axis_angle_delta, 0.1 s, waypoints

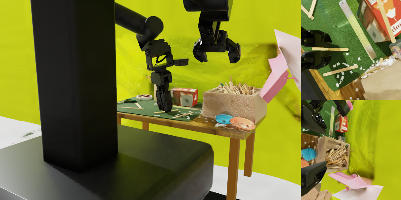R 268 -229 218, 80 12 -58, 14 -99 -1, 82. L 264 -8 17, 13 -7 -99, -50 -87 -1, 9. Camera -768 -576 310, 83 52 -21, 53 -85 0

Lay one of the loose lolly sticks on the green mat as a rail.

left position: 0.1 -0.2 -0.1; rotation: -0.80 -0.31 -0.51 0.3; gripper: 0.0
